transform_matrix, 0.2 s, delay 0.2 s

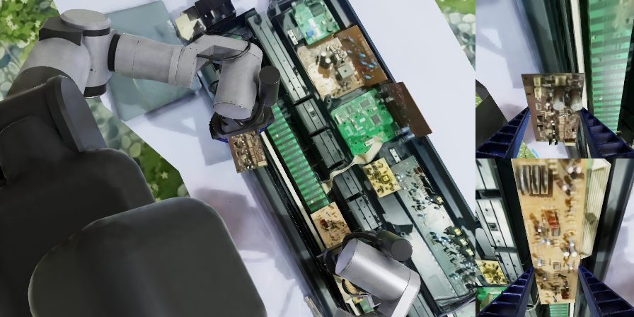R 354 -106 91, 8 10 -99, -100 3 -8, 62. L 275 203 96, -2 -9 -100, 98 -19 0, 69. Camera 151 -15 1227, 8 15 -99, 89 -45 0
right matrix: -0.022 -0.997 0.080 0.354 -0.995 0.029 0.095 -0.106 -0.097 -0.077 -0.992 0.091; gripper: 0.062
left matrix: 0.190 0.982 -0.018 0.275 0.978 -0.191 -0.088 0.203 -0.090 -0.001 -0.996 0.096; gripper: 0.069

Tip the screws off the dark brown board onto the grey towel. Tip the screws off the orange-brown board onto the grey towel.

right matrix: -0.002 -0.997 0.079 0.352 -0.995 0.009 0.096 -0.047 -0.096 -0.078 -0.992 0.086; gripper: 0.022
left matrix: 0.284 0.959 -0.024 0.225 0.955 -0.285 -0.082 0.304 -0.086 0.000 -0.996 0.095; gripper: 0.029
